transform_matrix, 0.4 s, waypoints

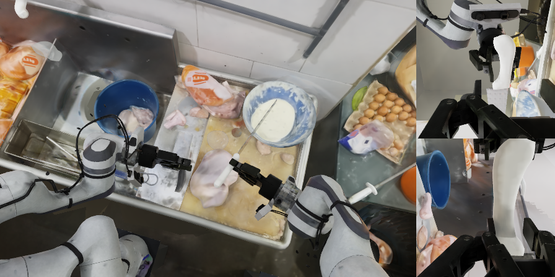R 387 10 526, 30 95 -9, 5 7 100, 38. L 342 146 533, 4 -100 0, -1 0 -100, 72. Camera 154 30 1518, 29 8 -95, 27 -96 0
right matrix: -0.952 0.050 0.303 0.387 0.306 0.075 0.949 0.010 0.024 0.996 -0.086 0.526; gripper: 0.038
left matrix: -0.999 -0.012 0.044 0.342 -0.044 0.001 -0.999 0.146 0.011 -1.000 -0.002 0.533; gripper: 0.072

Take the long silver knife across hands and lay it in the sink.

right matrix: -0.946 0.003 0.324 0.409 0.324 0.008 0.946 0.017 0.000 1.000 -0.009 0.534; gripper: 0.000
left matrix: -0.999 -0.001 0.052 0.342 -0.052 -0.001 -0.999 0.122 0.001 -1.000 0.001 0.534
